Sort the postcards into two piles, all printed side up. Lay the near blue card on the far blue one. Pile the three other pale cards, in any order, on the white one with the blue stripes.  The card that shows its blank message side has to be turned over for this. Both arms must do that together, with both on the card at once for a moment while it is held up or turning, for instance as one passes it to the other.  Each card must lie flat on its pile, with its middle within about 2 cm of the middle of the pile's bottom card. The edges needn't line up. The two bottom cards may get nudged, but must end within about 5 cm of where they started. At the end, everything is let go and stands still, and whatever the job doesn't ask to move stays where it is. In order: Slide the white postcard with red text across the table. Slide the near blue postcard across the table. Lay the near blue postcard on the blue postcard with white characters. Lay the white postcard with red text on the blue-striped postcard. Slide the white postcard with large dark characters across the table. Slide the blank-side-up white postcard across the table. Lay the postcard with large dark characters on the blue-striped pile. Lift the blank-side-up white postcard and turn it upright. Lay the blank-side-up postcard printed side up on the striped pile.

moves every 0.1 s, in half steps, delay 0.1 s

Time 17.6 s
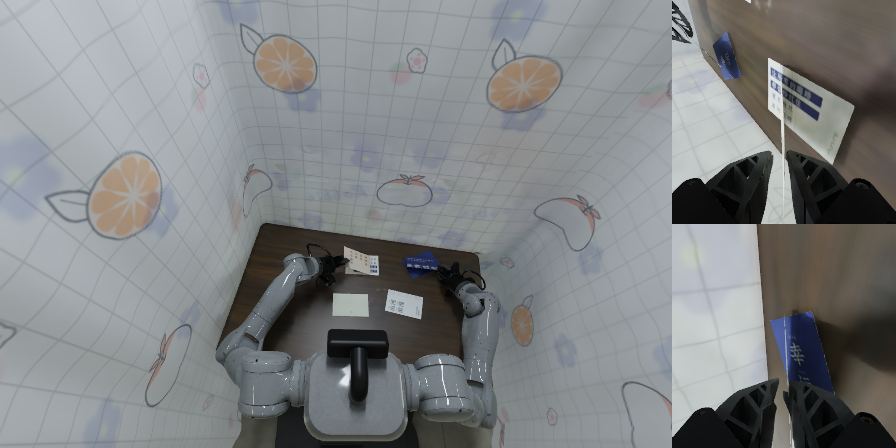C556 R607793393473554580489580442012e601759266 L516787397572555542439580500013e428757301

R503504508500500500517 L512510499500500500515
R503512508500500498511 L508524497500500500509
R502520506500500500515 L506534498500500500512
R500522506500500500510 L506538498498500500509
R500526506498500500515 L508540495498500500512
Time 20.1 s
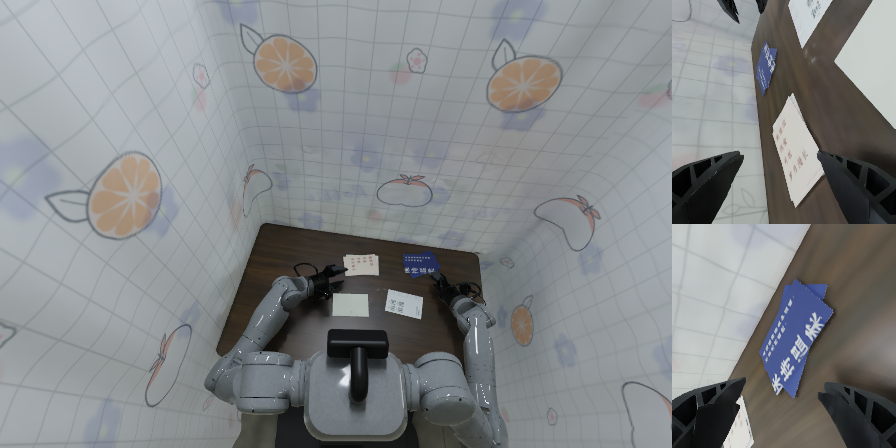C556 R598791378475553581544581461061e602755249 L513788382582538543479590461057e423760282

R457508489510482471500 L519506481476484474505
R457508489510480471500 L519506481476484474505
R459508489510478471500 L519504479478486473500
R459508489510478471505 L517504479476486476500
R459508489510480471505 L515508481473484480500
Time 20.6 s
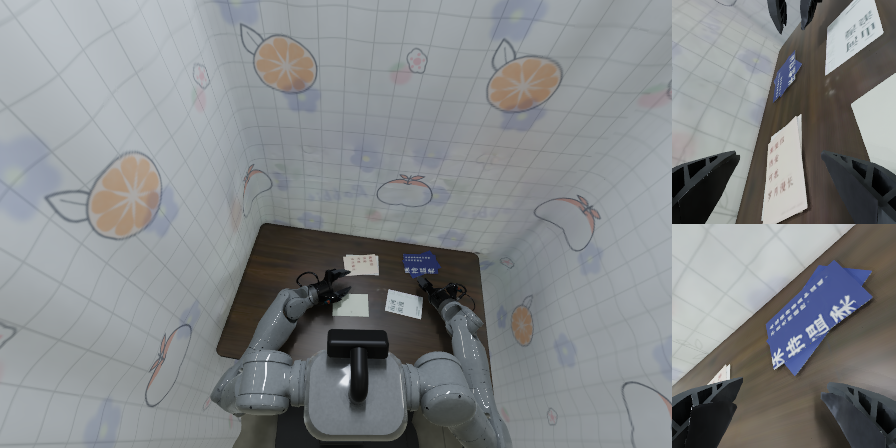C556 R589793376475552582570568478066e602752245 L518789377583528548506581441063e428763275

R459508489510480471506 L513512481469484486505
R457508489510480471500 L513514479467486488505
R457508489510480469505 L511512479467486488505
R457508489510478469500 L509512479467486490500
R457506489510478471500 L509512479467486490500
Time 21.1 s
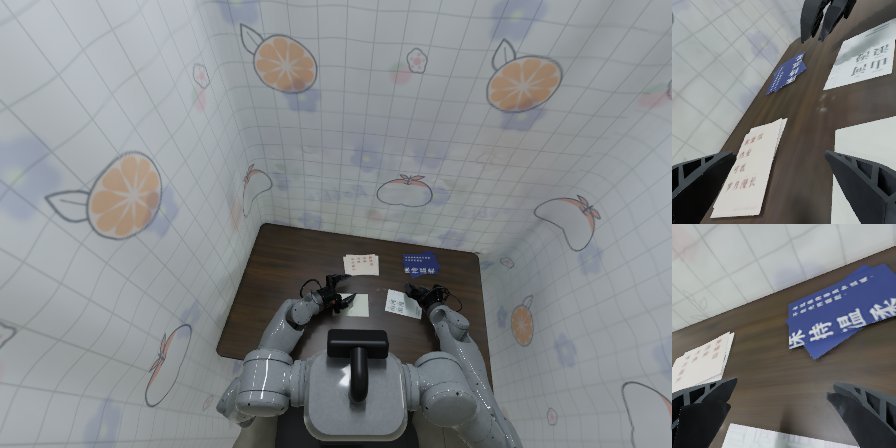C556 R579796374475551582589546498074e606749244 L521793373579533551525559423069e433765268

R457506489510478471500e508494499 L511510479467486490500
R457512489510478471500e504496502 L511512479467486490500
R457514491510480473500 L511510479467486488500
R457518491510480473500 L511512479467484488506
R461518493510482473500 L509510483471486490506
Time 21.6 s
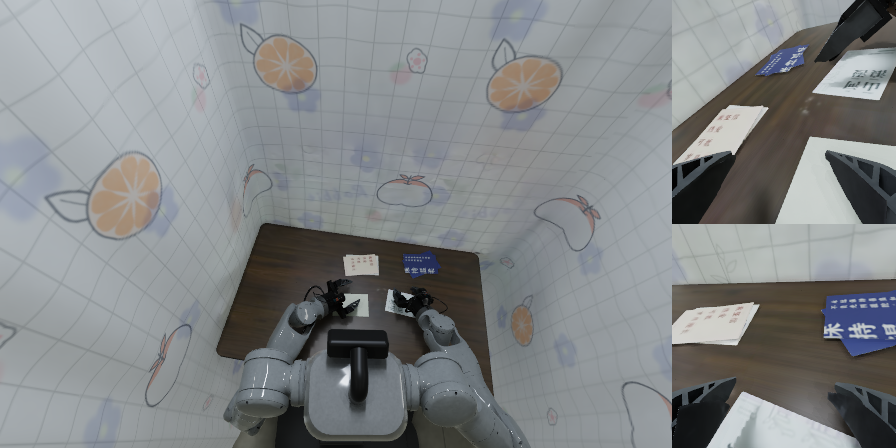C556 R570799371474551582596519519075e609747245 L523797368576542550541530414071e439767264

R476514494507488483500 L507506487482492493500
R484514495505492490500 L503504490484494495500
R488518497503494490500 L505506490482492495500
R488518497503494492500 L505504492486492495500
R492512501503494492500 L505502492488494495500
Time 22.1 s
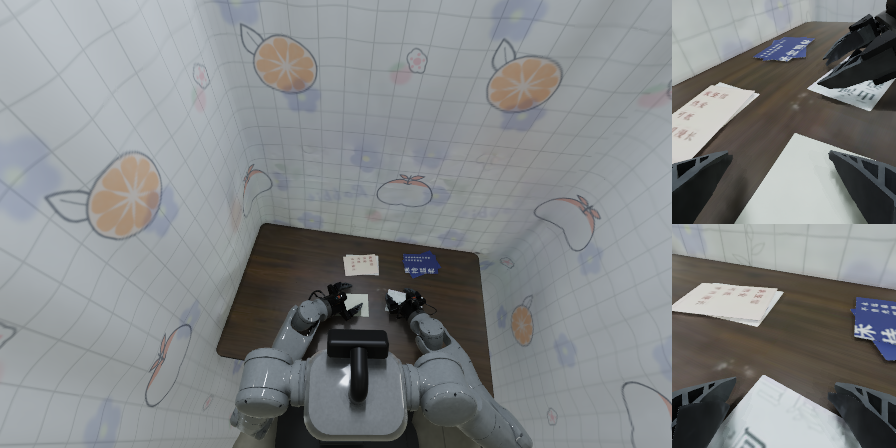C556 R564803370473550582595504529075e610746247 L524799366574547548549512414075e443768262

R496510500502496494500 L502500494492496497500
R498506500 L502500496494498496500
R500508500 L502502494492498497500
R500510500 L502502494492496497500
R498510500 L502502496494496496500
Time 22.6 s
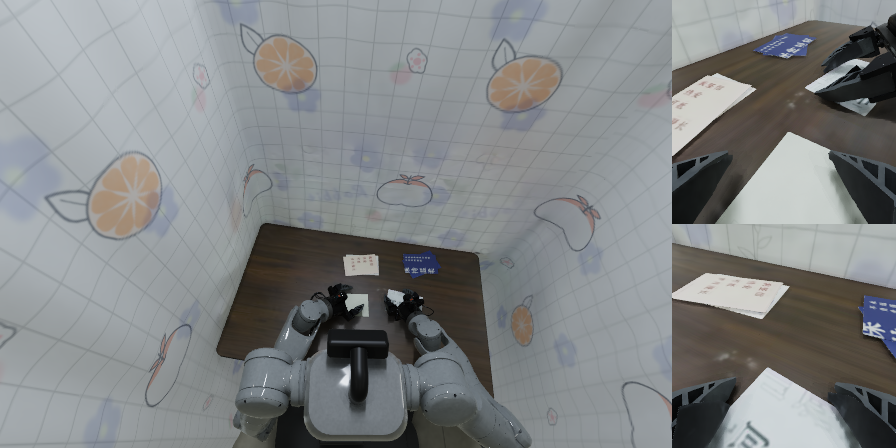C556 R563806370472550582595500532075e610747248 L525800364573549547552504415075e445768261

R498508500 L502500496494498496500
R500506500
R500506498
R500506498
R500506498
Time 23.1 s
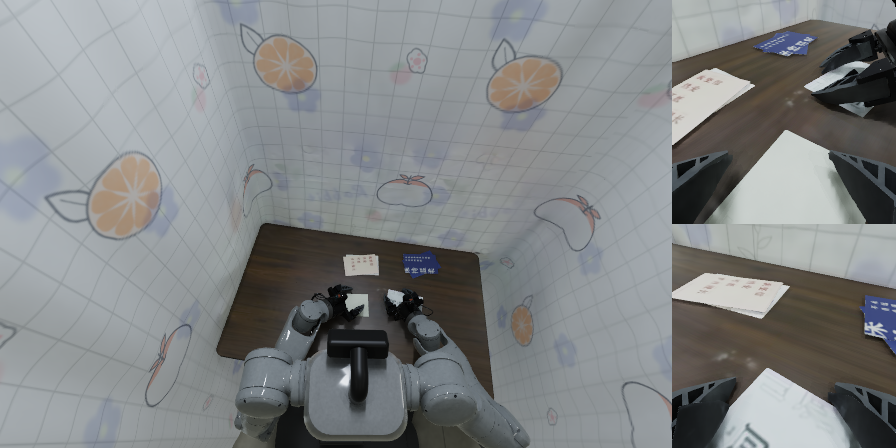C556 R563807370472549583595500532075e610747248 L525800364573550546553500415075e446769260

R502506498
R502506496
R502506496
R502504496
R502504496
R499506484 L520510499
R498508470 L538518499
R497508448 L540526499
R496508434 L530528502
R495508426 L514528501
R495508426 L504522500
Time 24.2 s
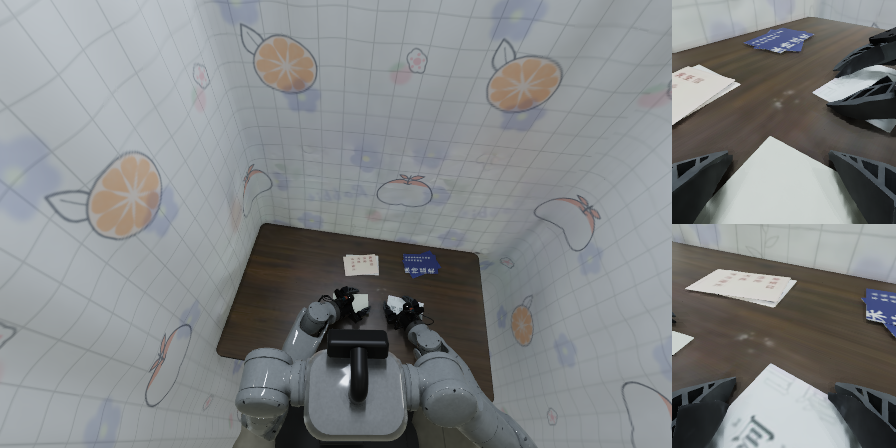C556 R562806361472548583595500532075e611743242 L532805364574549546553500415075e450769261

R495508426e495466450 L491514491
R495508426e493466450 L481512479
R495508426 L465512462
R495508426 L455512451
R495508426 L452512445
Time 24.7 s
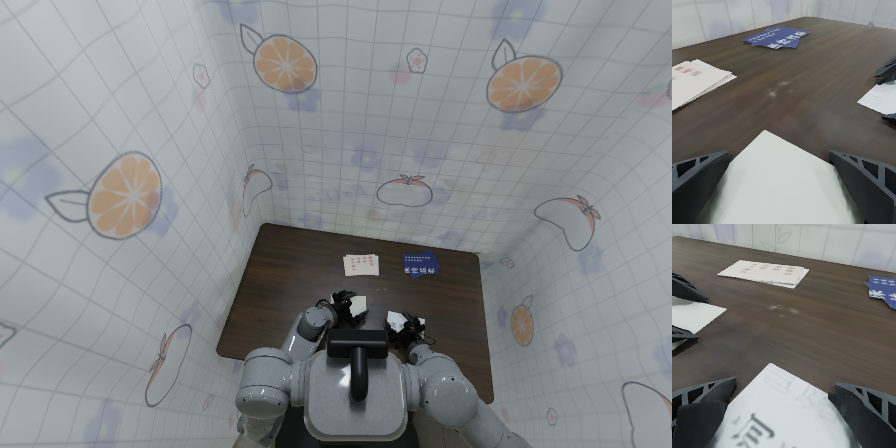C556 R560806344472548583595500532075e611733231 L529806359574548547553500415075e448768256

R495508426 L452512443
R495508426 L452512443
R495508426e487460463 L452512443
R495508426e484460465 L452512443
R497508426 L450512443
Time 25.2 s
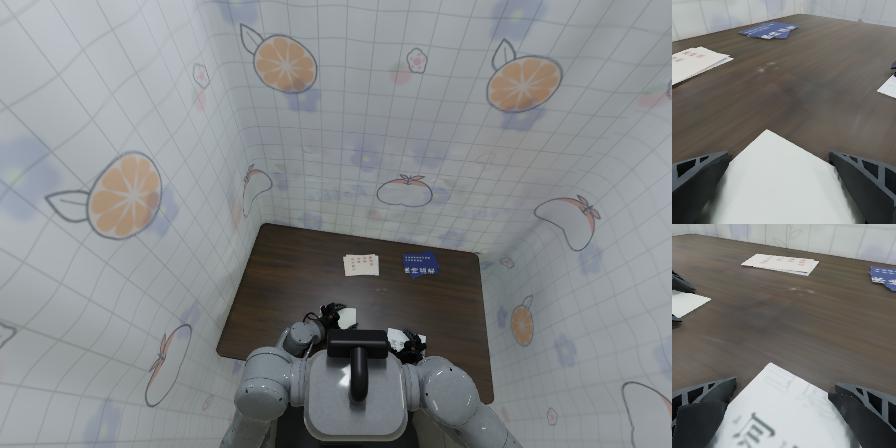C556 R558806327472548583595500532075e609723223 L518806346574548547553501415075e439761243

R497508426 L450512443
R497510426 L452512443
R497510426 L452512443
R497510426 L450512443
R497510424 L450512443
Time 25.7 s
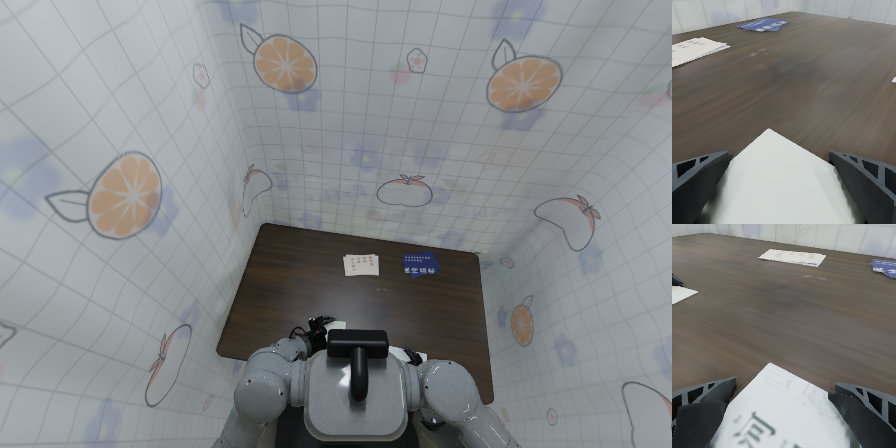C556 R557806311472548583595500532075e607714217 L507806333574548547553501415075e433750231

R497510424 L450512443
R500510438 L450512443
R501510452 L450512443
R502508470e517490511 L452512443
R503504484e525494518 L452512443
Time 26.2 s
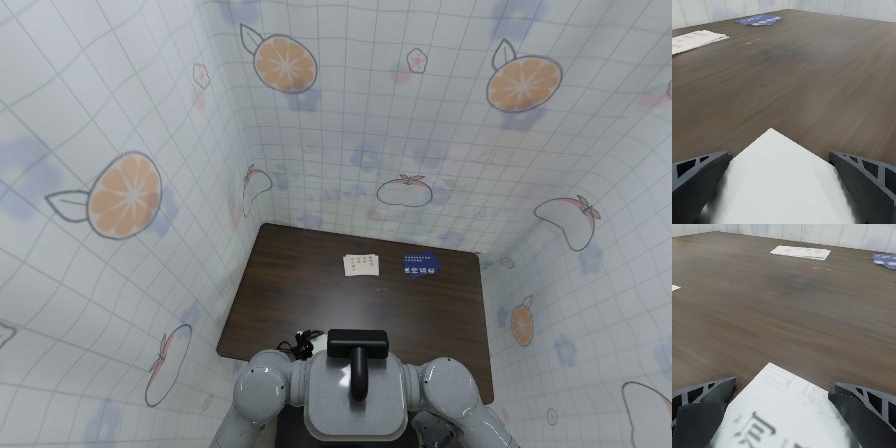C556 R556806298472548583595500532075e606708215 L495806320574548547553501415075e428737222

R501482492503496490500 L450512441
R502460494511494481500 L450512441
R496462494515492487500 L459512453
R489478489511490491500 L469512462
R503488488511496489495e515506519 L482508477
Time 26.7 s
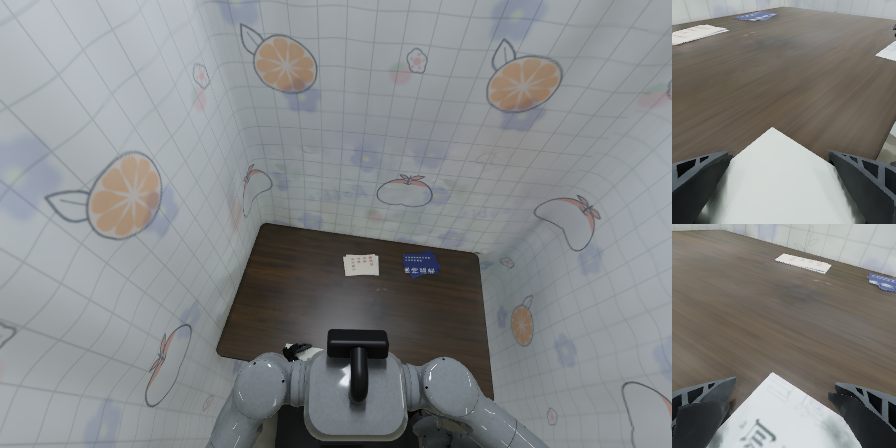C556 R557801295474545585593487535075e616706225 L485806309574548547553501415075e427725216

R507488485513496487495e520508525 L491506487e513494489
R503488486513492487494 L493484492493490492500e525488480
R503488488511494487500 L496462496489478481500
R507488487513496487495 L490466495488476477500
R507488485513496487500e513510519 L481482487491478479500
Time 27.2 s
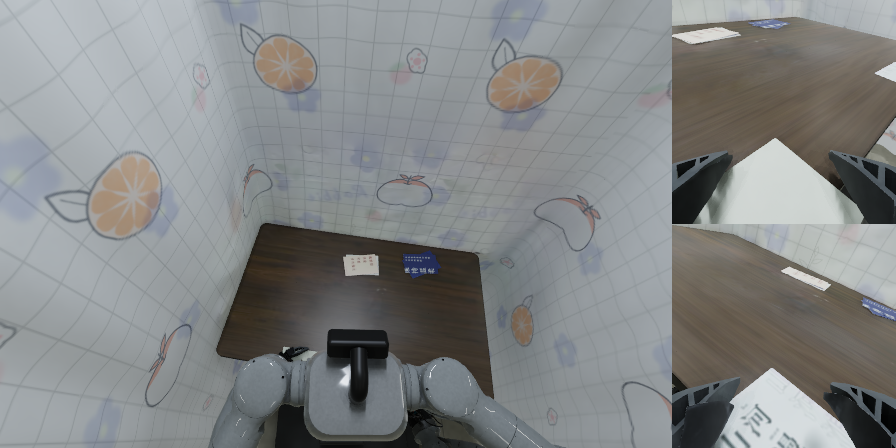C556 R558798291474539588588472538068e618707227 L483801307573544552561491421075e431721212

R507488483511496487495e520514529 L475490484491478479492
R501488486513492487500 L475492482488476475492e543490479
R505488488513494487495 L473492482486474475491e551492479
R507488487513496487500e509512515 L471490486488472475495
R507488487513496487495e514516523 L473490482488474475493
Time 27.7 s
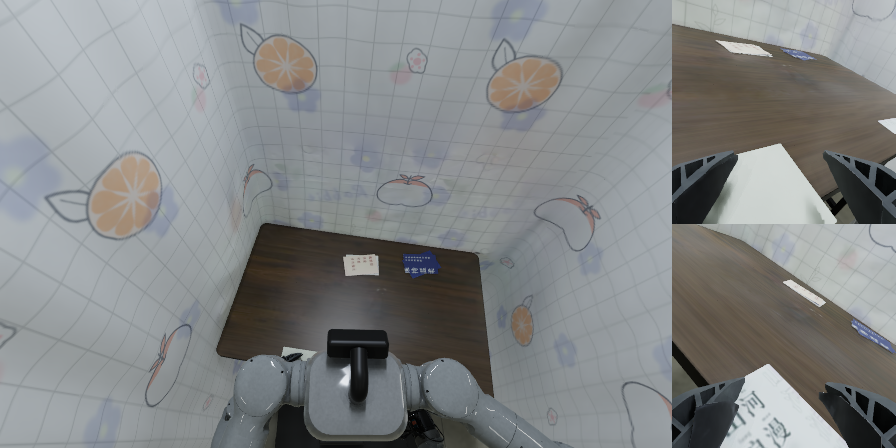C556 R560796286475532591582456538061e619708229 L478797304569532564572468438065e439717208

R501488488513492489500 L473492482488476477495
R502492496508496493500 L483498487491486487500e539498489
R504488498507498491500 L487494489491486487495e551500487
R504478498511496489500e511508519 L480484493491476479495
R504480496513496489494e514510525 L481480489490476477493
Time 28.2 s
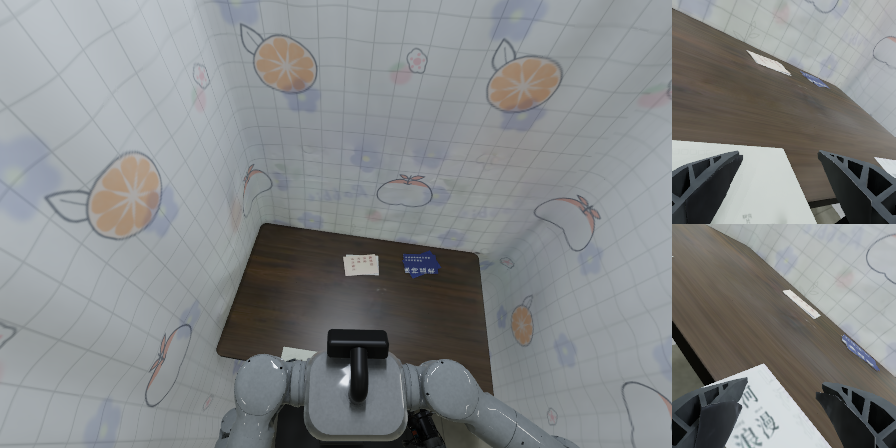C556 R561793283474527593575445537058e621710231 L473793301562525574574449456057e447714205

R500482496513494489494 L485482487488478477495
R500488500508498493500 L493490492493488486500e540494493
R500494502 L502498496e532504496
R500496504 L498500504
R500496504
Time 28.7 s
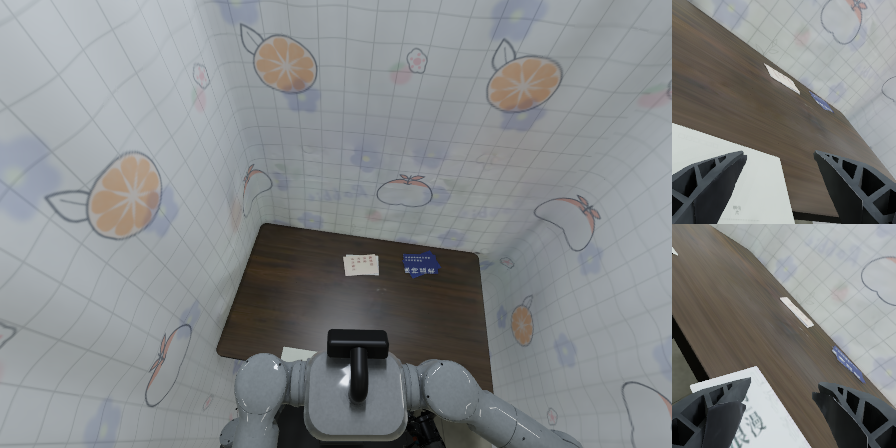C556 R561791282473523594570438535052e622711233 L470790299555522580571438468052e454712203

R500496504
R500496504
R498496504
R498498504
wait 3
R504502496501500492500 L499502492497494492500
R507504487503502482500 L499506486495488482500
R511508479506504474500 L498510476490484475500
R512512475506506468500 L498512472488482471500e550508499
R514514473506506466500e480512475 L500512470488480469500e558510500
